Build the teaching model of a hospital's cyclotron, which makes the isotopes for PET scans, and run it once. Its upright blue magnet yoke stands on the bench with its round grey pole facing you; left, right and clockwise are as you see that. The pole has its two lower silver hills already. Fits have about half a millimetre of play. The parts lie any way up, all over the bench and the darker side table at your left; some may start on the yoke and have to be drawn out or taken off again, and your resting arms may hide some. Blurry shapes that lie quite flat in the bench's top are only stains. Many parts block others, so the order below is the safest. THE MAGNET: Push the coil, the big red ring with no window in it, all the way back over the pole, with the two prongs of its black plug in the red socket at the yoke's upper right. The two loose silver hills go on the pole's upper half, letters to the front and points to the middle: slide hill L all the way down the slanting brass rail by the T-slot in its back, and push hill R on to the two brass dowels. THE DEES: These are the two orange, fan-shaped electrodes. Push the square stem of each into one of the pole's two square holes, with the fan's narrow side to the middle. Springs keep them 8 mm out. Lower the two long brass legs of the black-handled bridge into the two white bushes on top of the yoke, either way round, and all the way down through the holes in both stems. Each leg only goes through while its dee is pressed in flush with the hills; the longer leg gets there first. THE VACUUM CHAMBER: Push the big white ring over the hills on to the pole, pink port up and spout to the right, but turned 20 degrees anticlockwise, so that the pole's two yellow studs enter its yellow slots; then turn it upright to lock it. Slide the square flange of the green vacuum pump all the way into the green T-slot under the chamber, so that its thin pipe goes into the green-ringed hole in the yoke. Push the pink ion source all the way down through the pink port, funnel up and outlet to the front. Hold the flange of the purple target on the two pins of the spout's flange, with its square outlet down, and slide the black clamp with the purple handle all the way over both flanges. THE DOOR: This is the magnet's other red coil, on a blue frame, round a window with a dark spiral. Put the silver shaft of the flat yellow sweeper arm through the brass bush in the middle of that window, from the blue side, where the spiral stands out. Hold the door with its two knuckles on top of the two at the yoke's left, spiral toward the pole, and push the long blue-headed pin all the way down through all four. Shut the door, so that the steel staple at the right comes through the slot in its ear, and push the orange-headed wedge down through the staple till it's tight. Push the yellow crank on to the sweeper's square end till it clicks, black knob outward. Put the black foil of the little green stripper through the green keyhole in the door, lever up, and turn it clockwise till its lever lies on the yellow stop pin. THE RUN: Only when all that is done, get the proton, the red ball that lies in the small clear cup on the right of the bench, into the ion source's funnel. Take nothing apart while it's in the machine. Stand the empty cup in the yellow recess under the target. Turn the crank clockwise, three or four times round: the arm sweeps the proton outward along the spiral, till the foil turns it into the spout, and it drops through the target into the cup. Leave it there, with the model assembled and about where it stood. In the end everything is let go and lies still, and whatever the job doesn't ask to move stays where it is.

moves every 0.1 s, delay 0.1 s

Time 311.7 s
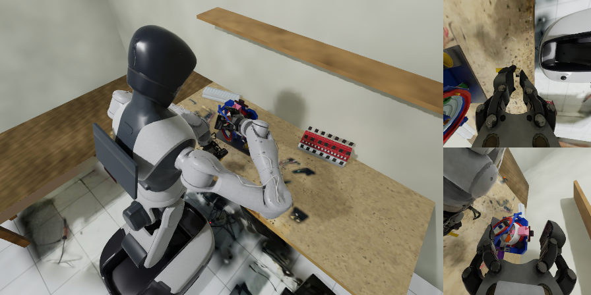C550 R504693463439530573525420554100e549680339 L493759443536592484426518436007e408698500

R497527494494500504485 L496489514506514488494
R497535495494500504474 L496490515506515489494
R498535497495500503482 L496490515505515489494
R497535499495500504473 L496491517505514489494
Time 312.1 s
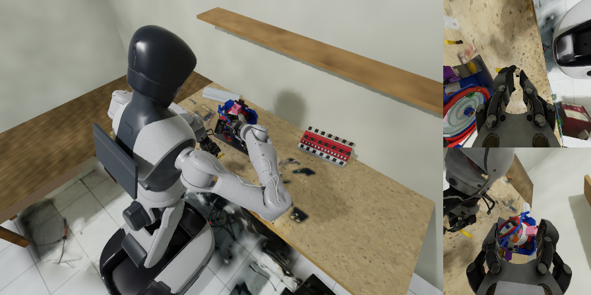C550 R503703461438532571528424559075e548682339 L492755449548586482418536455007e399692505

R497535499496500505482 L495492517506514489494
R497535498496501505474e499504502 L495492517506514489494
R497535496496501505482e500503502 L495493517505514489494
R497534495496500506486 L495493518505514489494
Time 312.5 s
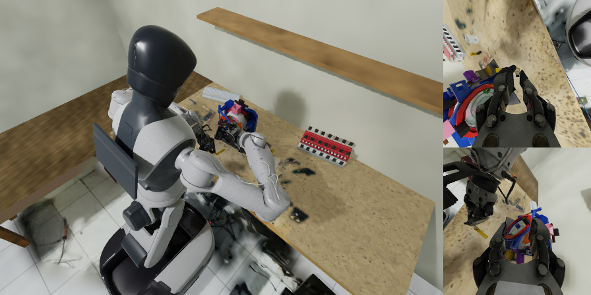C550 R502716460436532570533430563043e547685340 L490751454558578476419553477007e388686508

R497534495496500507494 L494494519506514489494
R492534498495500509500 L494495519506514489494e477489500
R488533502494500512500 L495495519505514489494e480490500
R491519502496500508500 L495495519505513489494
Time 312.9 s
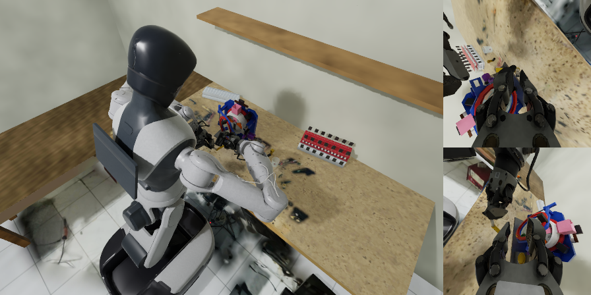C550 R500729459433529568541438567034e547688341 L488748460564569467427568499007e379681509

R496507501 L495496520506513489494
L495496519506514489494
L495497520506514489494
L495497520506514490494
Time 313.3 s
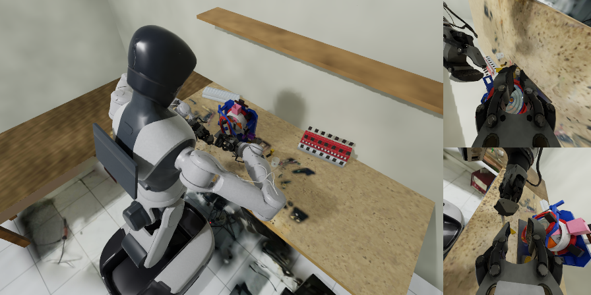C550 R498733460431528567544442569033e546691343 L486746467568560458442579519007e374677509

L496497519506513490494
L497496519505513489494
L495498518505514489494
L496498518506514489494
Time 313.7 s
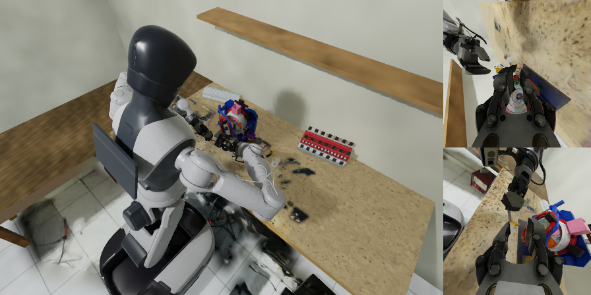C550 R498733460431528567544442569033e546691343 L484744473567552447462585536007e373675509

L497498517506513489494
L499499511504507494494
L499500510503507495494
L499497509503510492494
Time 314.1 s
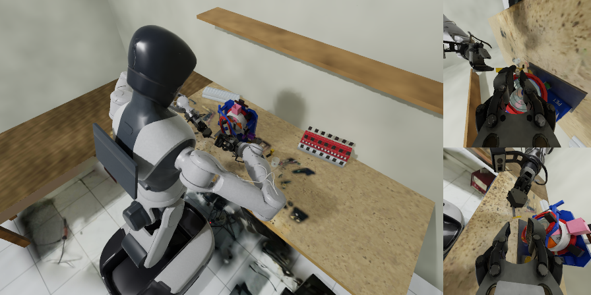C550 R498733460431528567544442569033e546691343 L482744478564547439480587546007e374675510

L500498512504508493494
L499498509504508493494
L500498508504509492494
L500499508504509493494
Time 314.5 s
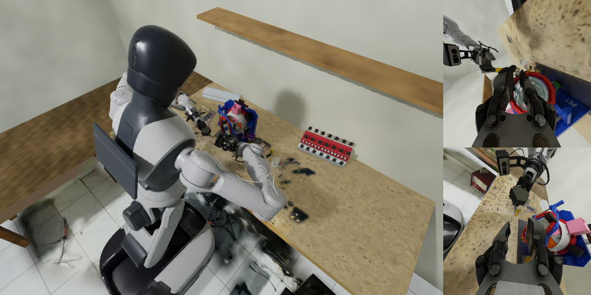C550 R498733460431528567544442569033e546691343 L481743481560543432497586552007e377676510

L500499507504511492494
L500498507505514489494
L501499506504508493494
L503500504e501505499
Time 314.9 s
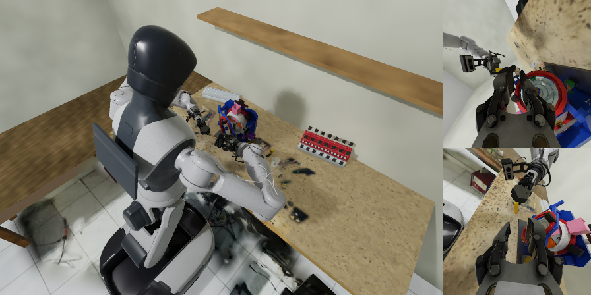C550 R498733460431528567544442569033e546691343 L480743483553540425517582555007e381678511

L502499501e498505498
hold
hold
hold
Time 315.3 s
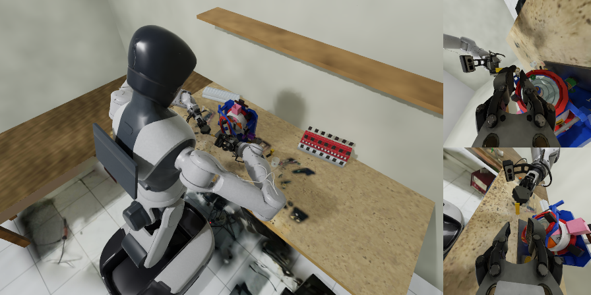C550 R498733460431528567544442569033e546691343 L481743483553540425518581556007e381679510

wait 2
R495502505
R489504510501501499500
R485506511
R482506510500500499500
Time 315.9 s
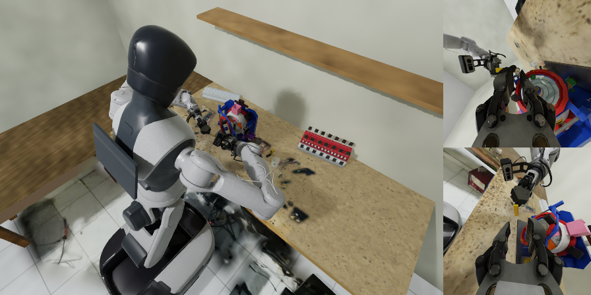C550 R496734463433528569544441567033e546693345 L481743483553540425518581556007e381679510

R484506510
R486504508
R489504506
R494504503
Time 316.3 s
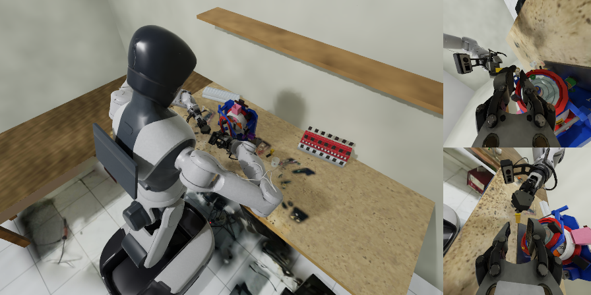C550 R491735466433528569544440567033e545696349 L481742484553540425518581556007e381679510

R496503503
R496504504
R495504504
R495504504
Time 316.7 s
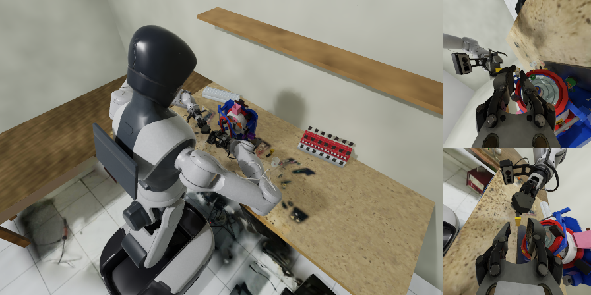C550 R489736468433528569544440567033e545697351 L481743483553540425518581556007e381679510

R495504504
R496503503
R498503501500501499467
R500502500500501499467
